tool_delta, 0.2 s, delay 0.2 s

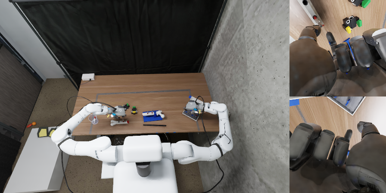R 388 1265 646, 13 98 13, 63 2 -78, 17, tips -59 -150 230, -56 -175 231, -30 -144 134, -9 -147 131, 10 -154 122. L -229 1258 589, -15 97 21, 87 3 49, 16, tips -58 155 221, -57 179 222, -30 153 127, -9 155 123, 10 161 115. Camera 1392, -1 84 54, 100 1 0

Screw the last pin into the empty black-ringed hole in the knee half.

R535519528498507487499 L500500500500500500502t500501500i500499500
